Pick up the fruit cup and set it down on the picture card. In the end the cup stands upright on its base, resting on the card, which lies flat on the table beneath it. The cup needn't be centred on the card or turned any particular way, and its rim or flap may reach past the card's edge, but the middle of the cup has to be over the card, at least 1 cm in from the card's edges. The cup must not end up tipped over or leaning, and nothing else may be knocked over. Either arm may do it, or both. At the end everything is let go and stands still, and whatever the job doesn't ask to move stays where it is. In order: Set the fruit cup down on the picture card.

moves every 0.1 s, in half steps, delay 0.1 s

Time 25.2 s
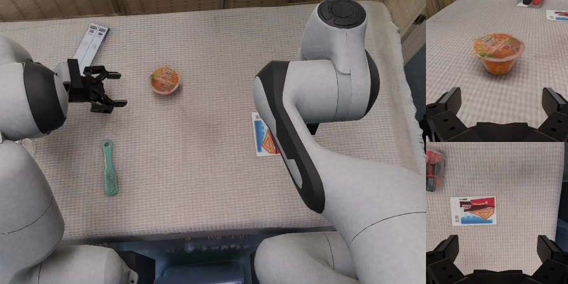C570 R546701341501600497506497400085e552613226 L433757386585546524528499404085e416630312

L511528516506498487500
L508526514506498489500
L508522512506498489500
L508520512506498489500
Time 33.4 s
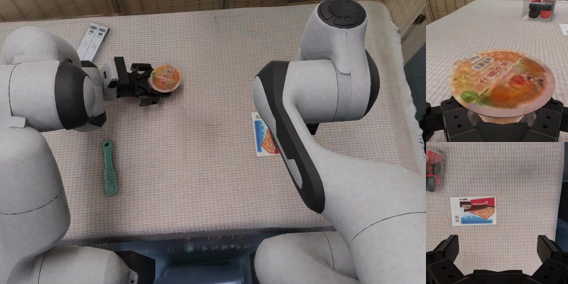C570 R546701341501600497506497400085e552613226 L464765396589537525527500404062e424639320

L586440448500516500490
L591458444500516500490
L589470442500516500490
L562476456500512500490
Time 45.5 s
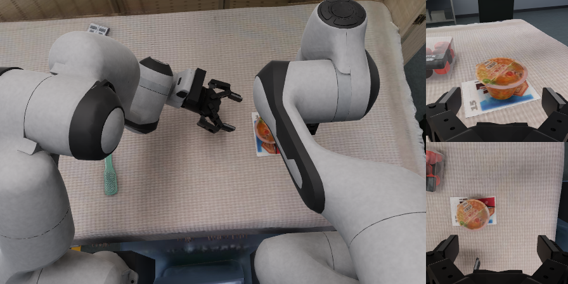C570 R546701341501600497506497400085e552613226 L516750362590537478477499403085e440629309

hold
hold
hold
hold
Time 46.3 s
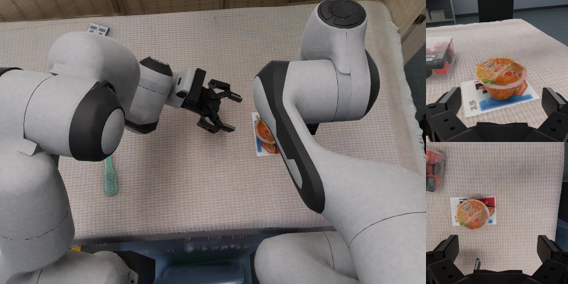C570 R546701341501600497506497400085e552613226 L516750362590537478477499403085e440629309

hold
hold
hold
hold
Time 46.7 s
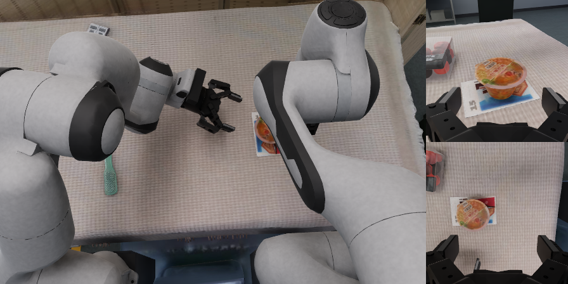C570 R546701341501600497506497400085e552613226 L516750362590537478477499403085e440629309

hold
hold
hold
hold
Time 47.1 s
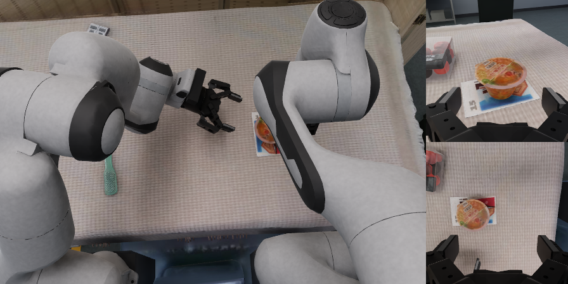C570 R546701341501600497506497400085e552613226 L516750362590537478477499403085e440629309

done
